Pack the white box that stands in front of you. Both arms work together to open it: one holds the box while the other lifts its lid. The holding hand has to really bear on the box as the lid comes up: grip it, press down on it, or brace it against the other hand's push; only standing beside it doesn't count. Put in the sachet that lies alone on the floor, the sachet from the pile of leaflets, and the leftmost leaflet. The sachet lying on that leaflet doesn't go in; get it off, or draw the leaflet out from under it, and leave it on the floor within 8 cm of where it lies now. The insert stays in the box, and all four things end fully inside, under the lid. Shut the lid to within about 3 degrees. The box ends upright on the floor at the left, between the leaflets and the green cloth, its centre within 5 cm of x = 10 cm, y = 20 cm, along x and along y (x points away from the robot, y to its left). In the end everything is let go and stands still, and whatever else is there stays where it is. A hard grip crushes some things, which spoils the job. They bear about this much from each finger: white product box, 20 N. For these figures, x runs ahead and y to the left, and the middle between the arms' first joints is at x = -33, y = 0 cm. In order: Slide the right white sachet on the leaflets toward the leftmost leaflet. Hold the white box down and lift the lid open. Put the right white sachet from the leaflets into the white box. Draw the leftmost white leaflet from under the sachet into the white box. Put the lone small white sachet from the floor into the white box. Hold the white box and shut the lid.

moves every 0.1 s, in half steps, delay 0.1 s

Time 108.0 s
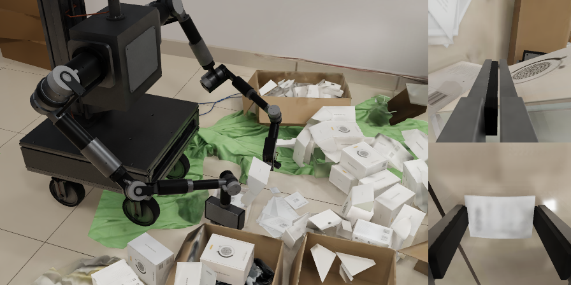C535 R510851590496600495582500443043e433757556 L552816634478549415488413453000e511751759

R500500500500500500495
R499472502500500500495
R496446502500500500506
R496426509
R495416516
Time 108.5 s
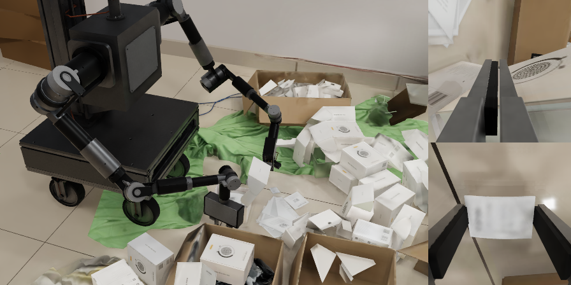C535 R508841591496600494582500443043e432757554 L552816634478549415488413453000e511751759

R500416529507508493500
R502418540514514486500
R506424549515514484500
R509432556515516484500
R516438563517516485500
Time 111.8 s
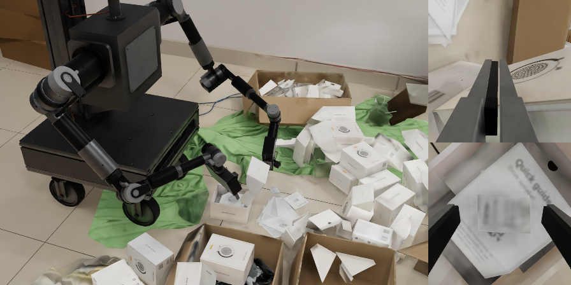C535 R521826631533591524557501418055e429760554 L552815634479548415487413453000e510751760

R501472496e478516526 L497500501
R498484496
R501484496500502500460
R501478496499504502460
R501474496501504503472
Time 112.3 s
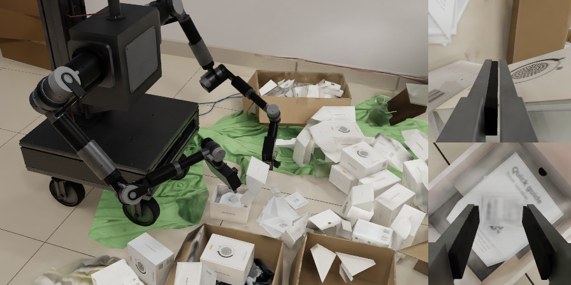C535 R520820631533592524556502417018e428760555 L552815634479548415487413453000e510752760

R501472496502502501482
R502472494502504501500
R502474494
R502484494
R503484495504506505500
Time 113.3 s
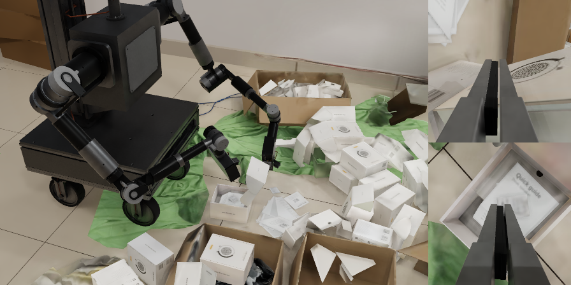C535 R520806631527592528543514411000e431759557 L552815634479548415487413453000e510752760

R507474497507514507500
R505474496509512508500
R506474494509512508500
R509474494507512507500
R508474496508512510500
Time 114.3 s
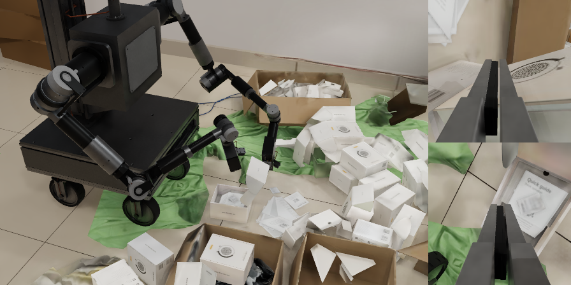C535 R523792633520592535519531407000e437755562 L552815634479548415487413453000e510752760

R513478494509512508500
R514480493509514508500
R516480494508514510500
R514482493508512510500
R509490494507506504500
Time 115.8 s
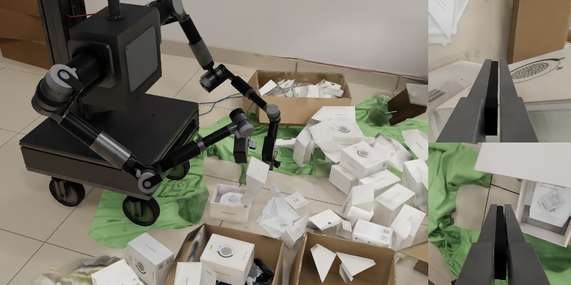C535 R531779632514588545489546412000e447748565 L552815634479548415487413453000e510752760

R504498493503504502500e501500496
R504500493504504505500e502498494
R504502491
R503502492503502502500
R504502493
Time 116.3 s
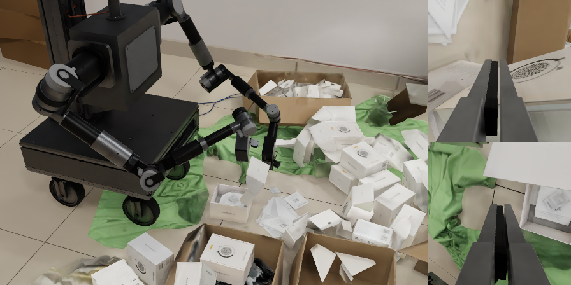C535 R532777633513588546486548413000e448746564 L552815634479548415487413453000e510752760

R502502494503502502500
R502502494
R502504494503504502500
R502502494
R502502494e501500496
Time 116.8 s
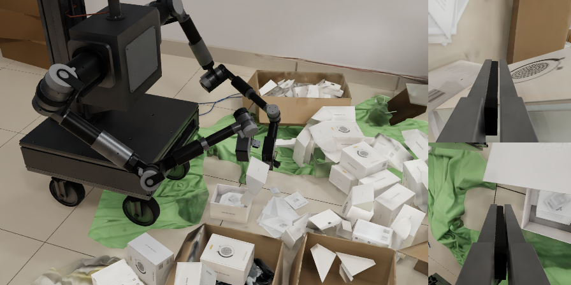C535 R533776632513587547483549415000e449746564 L552815634479548415487413453000e510752760

R502504494502502504500e501498496
R503504492
R502502494502502501500
R502502494503502502500
R502502494
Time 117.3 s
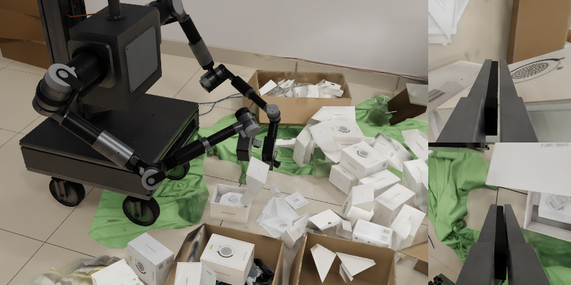C535 R534776632513587548481550415000e450745563 L552815634479548415487413453000e510752760

R502504494
R499504494
R499506494
R499506494
R498504496
R498504496
R498504496
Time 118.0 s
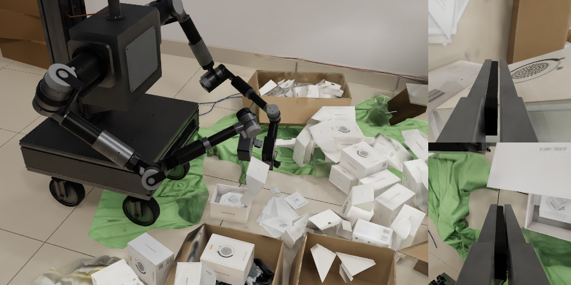C535 R535775632512586549480550416000e450744563 L552815634479548415487413453000e510752760

hold
hold
hold
hold
R506508506e505496496
R520526518502496501500e518484488
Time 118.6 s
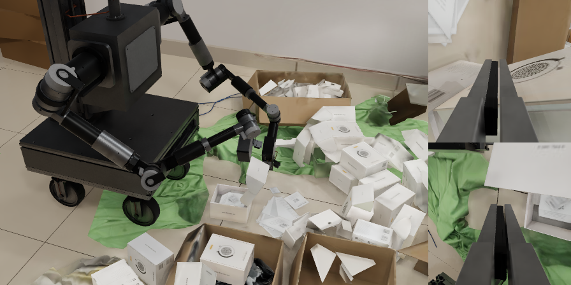C535 R535777632512586549480551416000e451743562 L552815634479548415487413453000e510752760

R534548518e530468477
R548558503e536460471
R550554485497504501500e534460474
R537534477496506499500e520474480
R516514487e508490491
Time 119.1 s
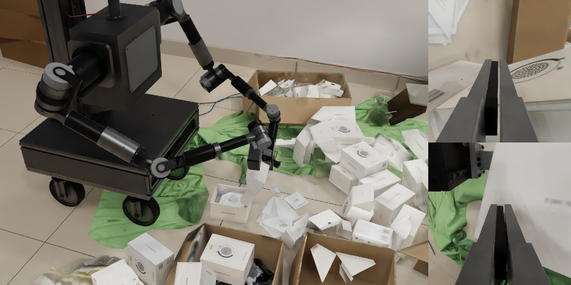C535 R545788634512586550480551417000e457737558 L552815634479548415487413453000e510752760

R502502497
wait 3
R500502500
R500504500
R500506500
R500506500
R500504500
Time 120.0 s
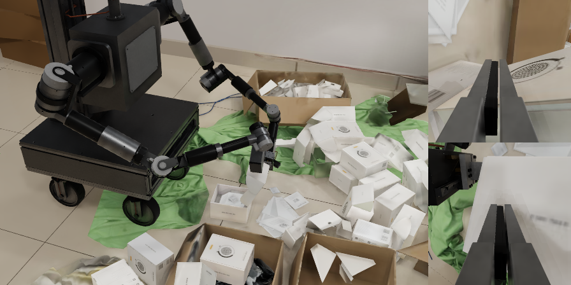C535 R547789632513586549479550416000e458736557 L552815634479548415487413453000e510752760

R500504500e495510516
R500504500e493510517
R498502503
hold
hold
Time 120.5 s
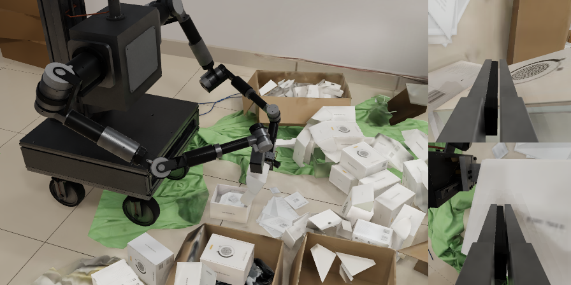C535 R547789632513586549479551417000e457737559 L552815634479548415487413453000e509752759

hold
L492528502e494506494
L472588506e482516476
L456630512e474522464
L457606510e478516468
L479544503e490508486
L496508499
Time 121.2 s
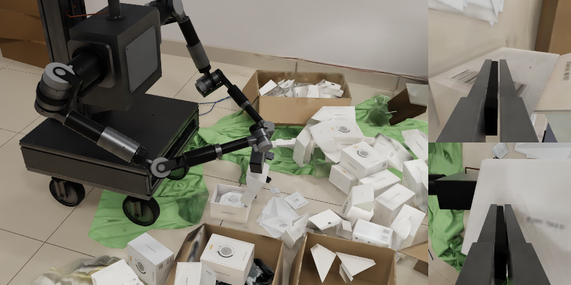C535 R547789632513586549479551417000e457737559 L543838637478549416487413452000e506755755

hold
hold
hold
R488500504
R477498506
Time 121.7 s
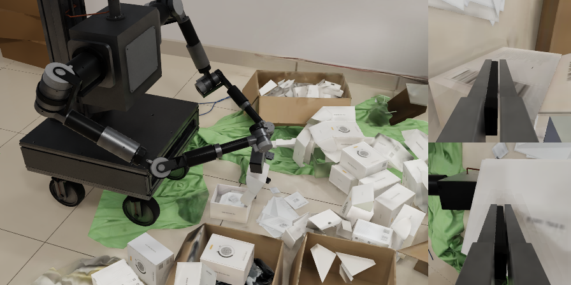C535 R546789633513586550480551416000e456738559 L543838637478549416487413452000e506755754

R474500507
R475500505
R475500505
R474502507
R472504506e478522505
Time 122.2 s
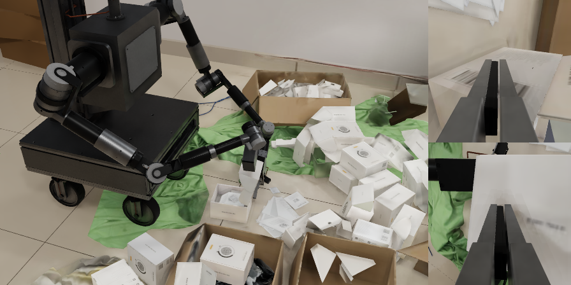C535 R539789635513586549480551416000e452742557 L543838637478549416487413452000e506755754

R472504506e478522505
R478502507
R480504506
R476508508
R474510507
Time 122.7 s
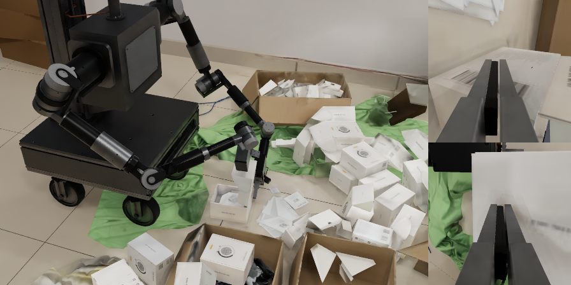C535 R533790637513586549480551416000e448746557 L543838637478549416487413452000e506755754

R472508506
R472508506
R481506504
R483506503
R477510506
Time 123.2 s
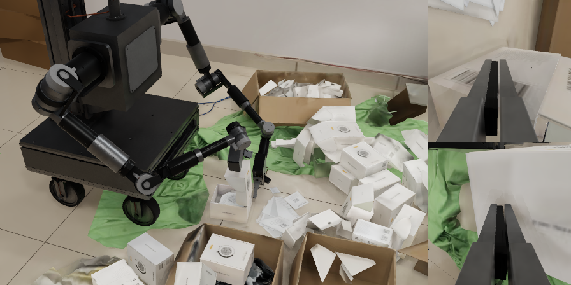C535 R526792638513586549480551416000e443750556 L543838637478549416487413452000e506755754

R475514505
R475514505
R475512505
R477512506
R480514506
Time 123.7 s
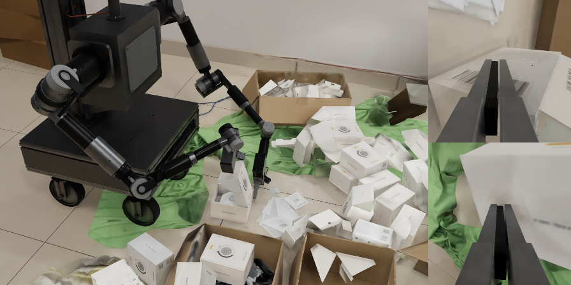C535 R519795640512586549480551416000e438753555 L544838637478549416487413452000e506755754

R481516504
R478518505
R478518505
R478518505
R482516505
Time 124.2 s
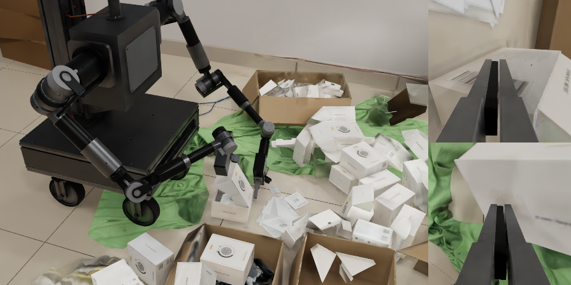C535 R514800641512586549480551416000e434756555 L544838637479549416487413453000e506755754

R483518503
R483520503
R483522503
R483520503
R484520502
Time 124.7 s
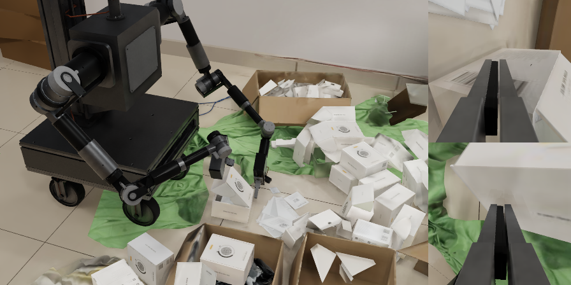C535 R510805642512586549480551416000e430759555 L544838637479549415487413453000e506755754

R486518503
R489516502
R493508503
R494508501
R494512501
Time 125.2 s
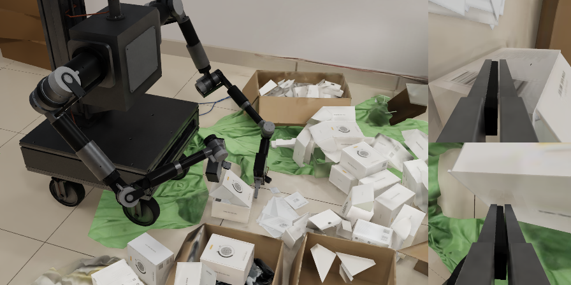C535 R507809643512586549479551416000e427760555 L544838637479549415487413453000e506755754

R494514501
R494512501
R497510501
R497508501
R497508501
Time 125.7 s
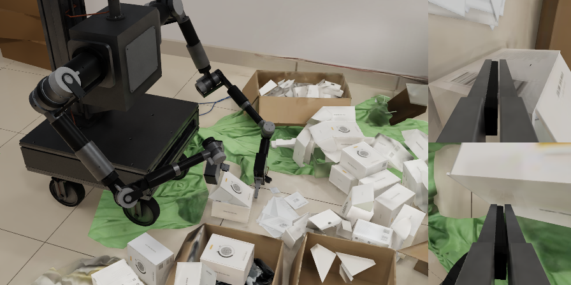C535 R505812644512586549479551416000e425761555 L545838637479549415487413452000e506755754

R497508501
R497506501
R498506499
R498506499
R497504501
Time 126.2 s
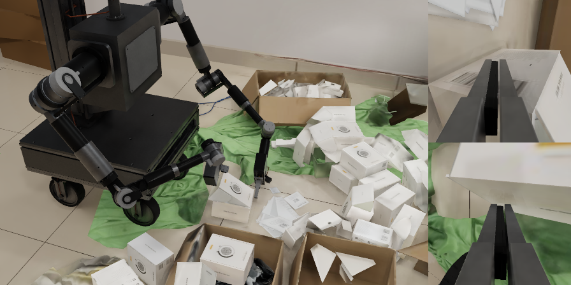C535 R505814644512586549479551416000e424762555 L545838637479549415487413452000e506755754

R497504501
R500504500
R500504500
R497504501
R497504501
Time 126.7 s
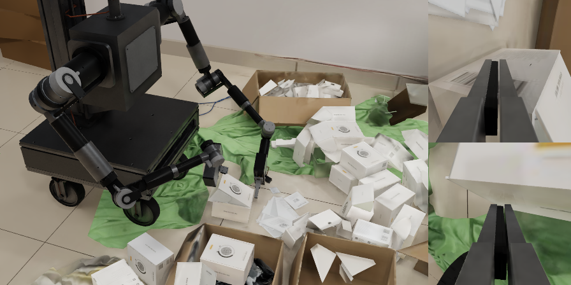C535 R504815644512586549479551416000e424762555 L545838637479549415487413452000e506755754

R500504500
R500504500
R499504502
R497504501
hold
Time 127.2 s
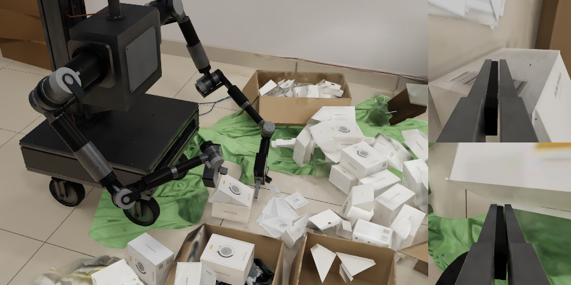C535 R504816644512586549479551416000e423762555 L545838637479549415487413452000e506755754

hold
R500500500
R502502501
R502504501
R500500500
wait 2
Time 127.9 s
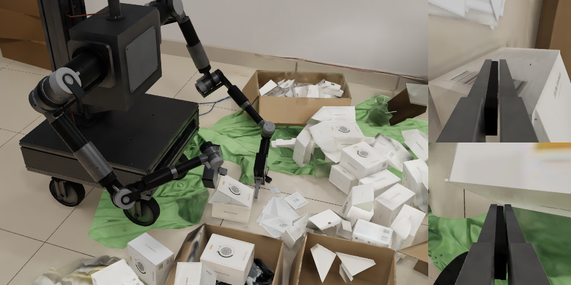C535 R503817644512586549479550416000e423763555 L545838637479549415487413452000e506755754

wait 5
R496512502
R493524503
R492528502
R494518501
R494518501
R494524501
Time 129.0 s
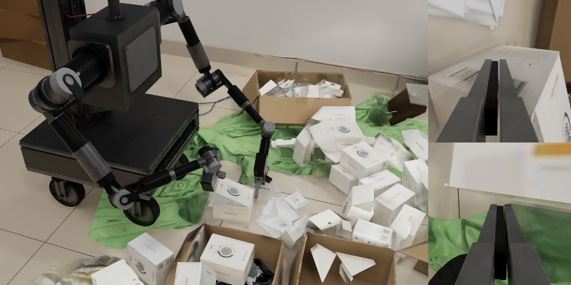C535 R502822645512586549479551416000e421764556 L545838637479549415487413453000e506755754

R492528502
R494518501
R491500492 L503494502
R488486485 L507488504
R488484482 L507488507
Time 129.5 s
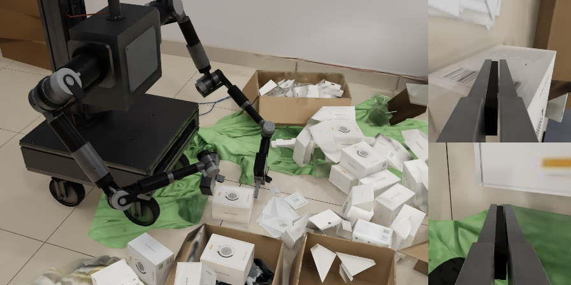C535 R500825643512586549480550416000e418764555 L545836636479549415487413453000e506755755

R486484481 L507490507
R486486481 L507490504
R491474463499494494500 L513476516
R495460446499486490500 L517462528
R502464446497480486540 L515460539
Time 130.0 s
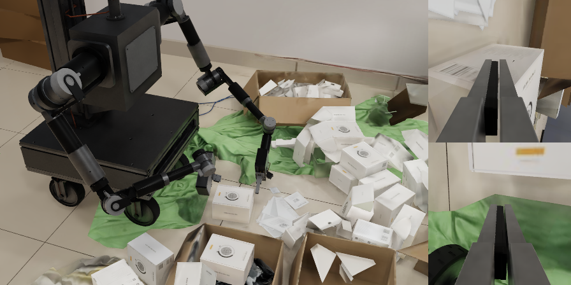C535 R497818635513586549486551415000e416764547 L547830640478549415487413453000e507753761

R505470453497474483540 L513460542
R505472456498472482540 L511462545
R508472455498474482525 L510462547
R510470456498474482507 L510462547
R511470454498474482500 L509464549
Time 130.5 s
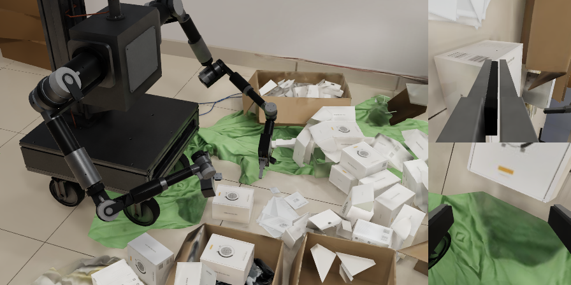C535 R499809623515585551518549414065e416760534 L550819652478549415487413453000e508750775

R511472454496474481500 L507466548
R510470456496472481500 L506464549
R511470457498472482500 L506464549
R513470456498474482500 L506466549
R513472456498474482500 L505468551
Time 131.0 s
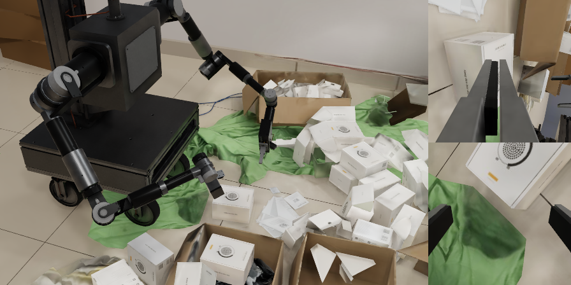C535 R502802613516583553546541421065e416755525 L551810663478549415487413453000e508745787

R511470457498474482500 L505466551
R507484476498486489500 L503482528
R503498492 L502498508
hold
hold
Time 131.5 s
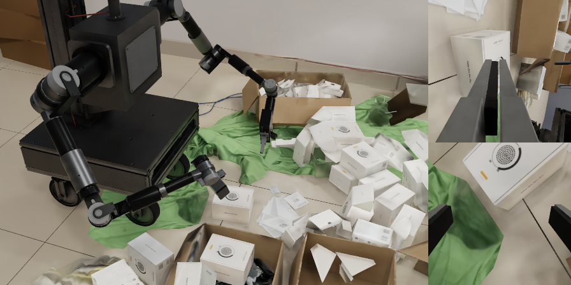C535 R503797606517582554560535428065e416752520 L552804671479549415487413453000e507742795

hold
R502502501e502500501
R509506501499496497500e504504508
R519514500499492494500e505508515
R525522502501488491500e507510522
R531528504500484488500e507512526
R534534503499484487500e510514533
R537540505499482487500e509516537
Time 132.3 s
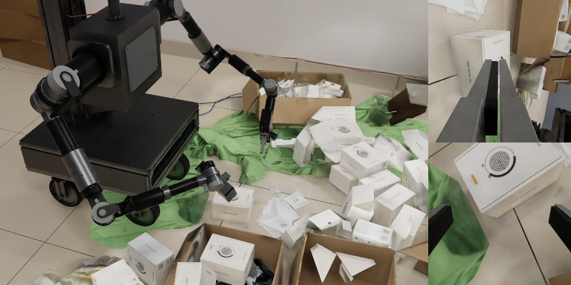C535 R511803606518581556573527437065e418754525 L552804671479549415487413453000e507742795

R534546506498480484500e511516541
R531550508498478484500e507516543
R523558508497476486500e508516546
R520560513500478486500e508516546
R513560516499478487500e506514545
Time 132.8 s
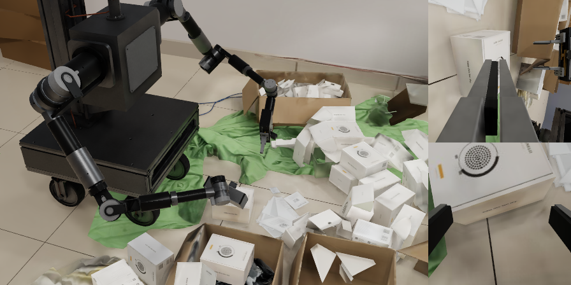C535 R519818608518579558588513454065e420758536 L552804671479549415487413453000e507742795

R506560516498478489500e506512545
R501556517499480487500e503512543
R496554517499482490500e502510537
R493548517500482493500e504506534
R493538514500486493500e503506528
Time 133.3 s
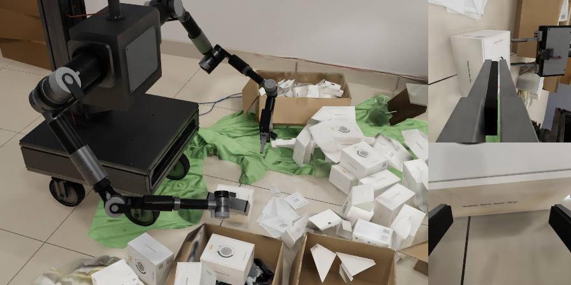C535 R519832611515579560596503471065e421761546 L552804671479549415487413453000e507742795

R494528513499490494500e501504520
R494516508498494499500e502502511
R498504503e502500504
hold
hold
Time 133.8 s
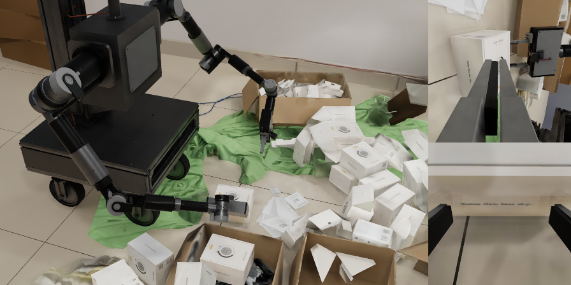C535 R518837613514579560597500477065e422762550 L552804671479549415487413453000e507742795

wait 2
R507502514501504498500e501500503
R521504555502512497500e508500510
R530504596505522496500e516498515
R528502621508526496500e520496520
R521498624509524497500e523494520
R512496606511520498500e522494517
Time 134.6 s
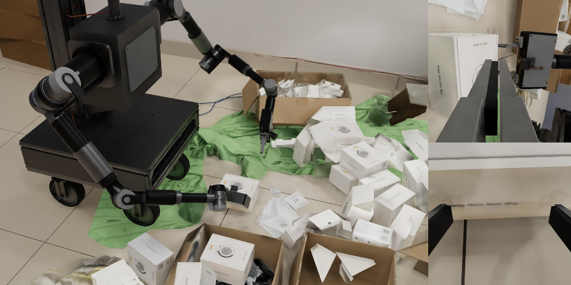C535 R525838634528575560591499459065e424762553 L552804671479549415487413453000e507742795

R502498566508512498500e512496510
R496502524e504498505
R499500504
hold
hold
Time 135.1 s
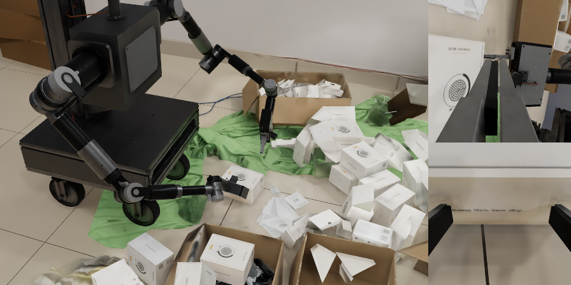C535 R526837647533572561588500452065e426761554 L552804671479549415487413453000e507742795

hold
R491482485
R482464466
R477448451
R477436444e450512463
R476432441e448514470
R478430447
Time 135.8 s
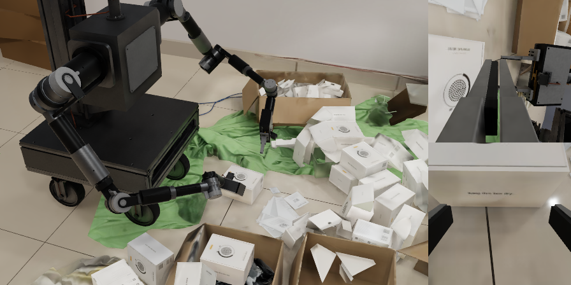C535 R520822635533572562588501453065e419761543 L552804671479549415487413453000e507742795

R476434446
R479432445
R479430445
R480430444
R490462467
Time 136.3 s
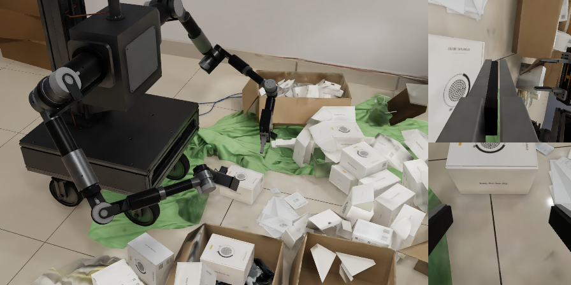C535 R514805622533572562588501452065e413760532 L552804671479549415487413453000e507742795

R499492490
hold
hold
hold
hold
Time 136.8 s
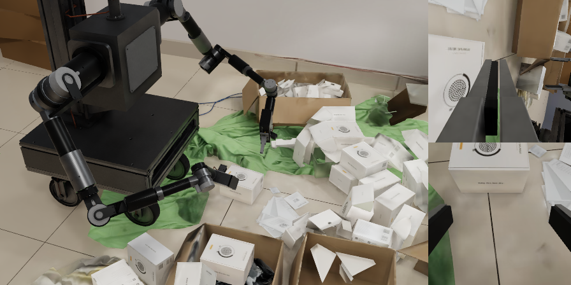C535 R514802619534571562588500452065e411759528 L552804671479549415487413453000e507742795

hold
hold
hold
hold
hold
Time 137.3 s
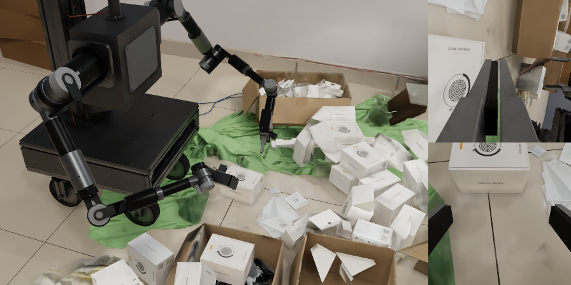C535 R513802619534571562588500452065e411759528 L552804671479549415487413453000e507742795

hold
hold
hold
hold
hold
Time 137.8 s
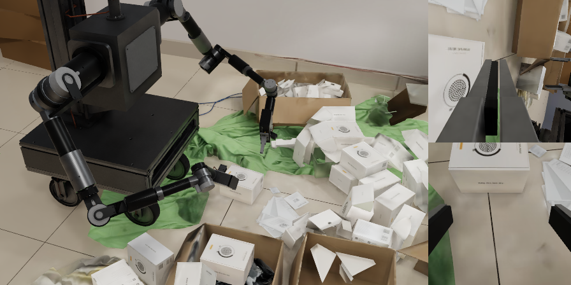C535 R513802619534571562588500452065e411759528 L552804671479549415487413453000e507742795

done
